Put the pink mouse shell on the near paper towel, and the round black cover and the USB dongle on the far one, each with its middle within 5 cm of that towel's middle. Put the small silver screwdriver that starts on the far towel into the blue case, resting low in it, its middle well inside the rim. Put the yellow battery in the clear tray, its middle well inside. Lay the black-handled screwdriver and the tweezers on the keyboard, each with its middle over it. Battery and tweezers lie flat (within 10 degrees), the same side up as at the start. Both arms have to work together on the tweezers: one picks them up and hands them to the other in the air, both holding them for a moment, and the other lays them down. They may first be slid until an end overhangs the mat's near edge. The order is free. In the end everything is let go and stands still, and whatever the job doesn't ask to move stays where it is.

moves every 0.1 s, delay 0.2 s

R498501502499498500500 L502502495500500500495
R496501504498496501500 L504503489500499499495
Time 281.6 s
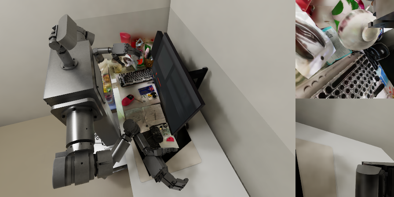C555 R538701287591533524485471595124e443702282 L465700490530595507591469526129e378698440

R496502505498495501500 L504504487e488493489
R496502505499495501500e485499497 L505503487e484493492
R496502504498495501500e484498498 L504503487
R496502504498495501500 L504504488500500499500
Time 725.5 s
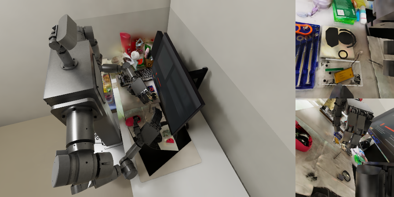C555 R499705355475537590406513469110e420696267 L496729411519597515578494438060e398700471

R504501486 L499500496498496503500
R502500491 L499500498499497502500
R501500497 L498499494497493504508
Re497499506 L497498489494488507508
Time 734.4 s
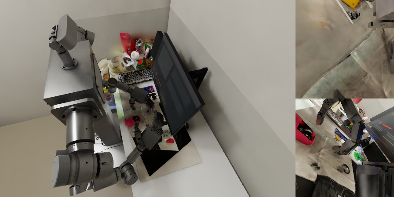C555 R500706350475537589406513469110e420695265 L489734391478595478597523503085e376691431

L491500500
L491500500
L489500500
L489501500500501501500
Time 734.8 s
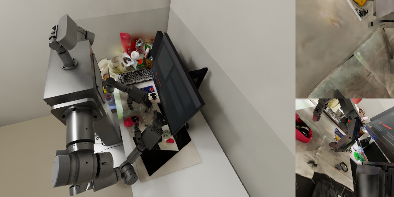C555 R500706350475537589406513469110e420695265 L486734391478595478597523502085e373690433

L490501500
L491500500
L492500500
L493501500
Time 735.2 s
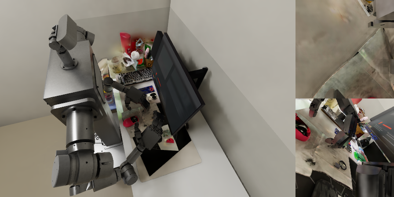C555 R500706350475537589406513469110e420695265 L481734391477595479597523501086e369690434

L493501500
L494500500499501500500
L494500500
L495500500
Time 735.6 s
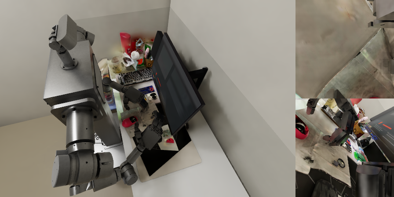C555 R500706350475537589406513469110e420695265 L478734391477595479597523501086e366689436

L495500500
L496500500
L497500500
L497500500
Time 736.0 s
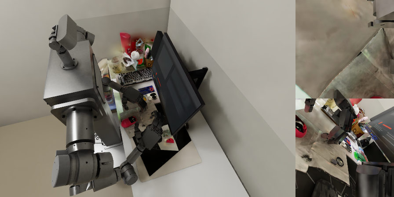C555 R500706350475537589406513469110e420695265 L476734391477595478597523500086e365689438

L497501500
L497501500
L497500500
L497500500
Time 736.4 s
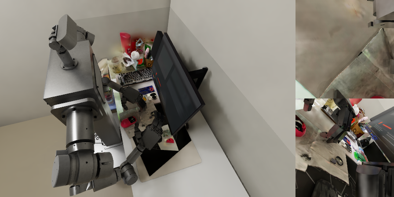C555 R500706350475537589406513469110e420695265 L475734392477595478597523500086e363689439

L497500500
L498500500
L498500500
L498500501
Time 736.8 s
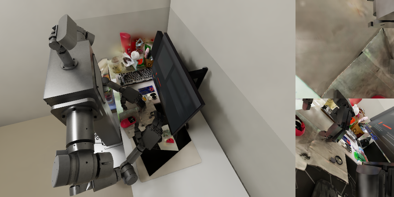C555 R500706350475537589406513469110e420695265 L474734392477595478597523500086e363689440

L497500501501501500500
L497500500
L497501499
L498500500
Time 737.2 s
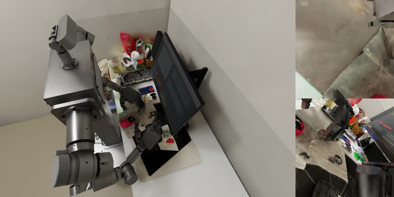C555 R500706350475537589406513469110e420695265 L473734391477595479597523500086e362689440

hold
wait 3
L503497499
L506494499
L505490500500504500500
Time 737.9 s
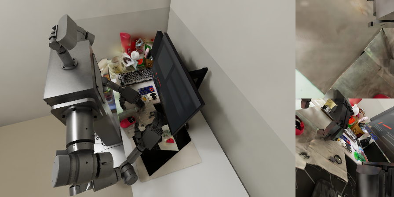C555 R500706350475537589406513469110e420695265 L472734392477595479597523500086e361688440

L501488501500507500500
L501493503500512499500
L501497503500517500500
L502499504501518500500
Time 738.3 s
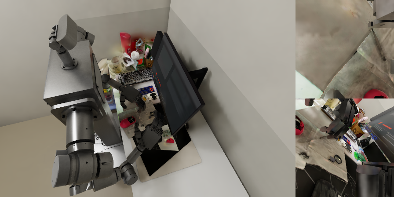C555 R500706350475537589406513469110e420695265 L473730391475595480597523491086e364689437

L502500504501518499500
L502501504500518499500
L502500504500518499500
L502500504500518500500
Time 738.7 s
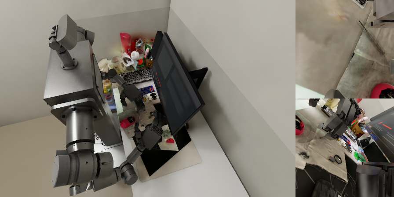C555 R500706350475537589406513469110e420695265 L474729392471595487591523466086e376696446

L503500504500518500500
L503500504500518499500
L503500504500518499500
L502500503500511500500
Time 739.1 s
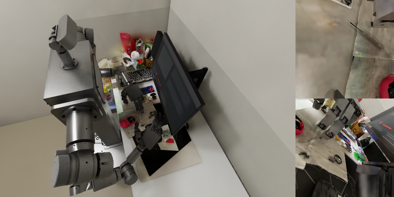C555 R500706350475537589406513469110e420695265 L474730394469595494581523446086e389700455

L502500502500508500500
L502500502500510500500e521498502
L502501502500510500500e523497502
L501500501500507500500
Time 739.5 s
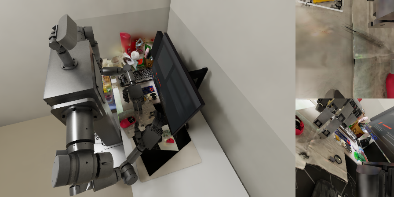C555 R500706350475537589406513469110e420695265 L475730395468595501567523430086e402700461

L501500501500505500500
L502501501500504500500
L502501501500503500500
L502501501500503500500
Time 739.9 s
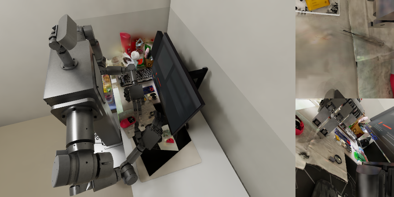C555 R500706350475537589406513469110e420695265 L476731396469595504560523424086e409699462

L502501501500503500500
L502501501500503500500
L501501501500504500500
L501501501500504500500
